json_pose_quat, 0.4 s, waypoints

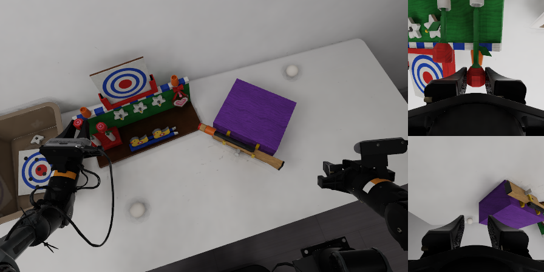R 200 -341 199, 58 -14 -80, 21 98 -2, 38. L 493 213 166, 94 -30 -14, 30 95 0, 25. Camera 130 -7 767, 37 -11 -92, -30 -96 0
{"right": {"position": [0.200, -0.341, 0.199], "rotation": [0.311, 0.097, 0.945, -0.042], "gripper": 0.038}, "left": {"position": [0.493, 0.213, 0.166], "rotation": [0.650, 0.116, 0.744, -0.099], "gripper": 0.025}}

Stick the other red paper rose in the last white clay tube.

{"left": {"position": [0.493, 0.213, 0.154], "rotation": [0.650, 0.116, 0.744, -0.104], "gripper": 0.019}}
